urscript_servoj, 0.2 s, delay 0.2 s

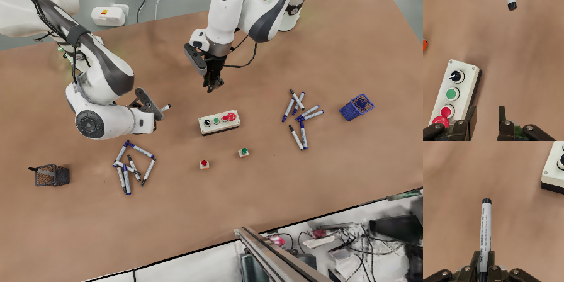R joints -6 19 29 -114 15 114 -95, 455 -242 165, -37 26 -89, 88 40 -25, 13. L joints -43 14 -12 -119 8 148 16, 399 1 194, 18 -23 -96, -96 -27 -11, 30. Camera 827 -93 951, -26 7 -96, 24 97 0
servoj([-0.0987, 0.3263, 0.5134, -1.9849, 0.2646, 1.9896, -1.6624]) # right
rq_move(217) # right
servoj([-0.7457, 0.2495, -0.2106, -2.0782, 0.1460, 2.5909, 0.2790]) # left
rq_move(169) # left

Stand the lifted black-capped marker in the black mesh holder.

servoj([-0.0710, 0.3495, 0.4481, -1.9017, 0.1146, 1.8596, -1.4887]) # right
rq_move(253) # right
servoj([-0.6767, 0.1827, -0.2243, -2.1839, 0.1393, 2.6173, 0.5283]) # left
rq_move(168) # left
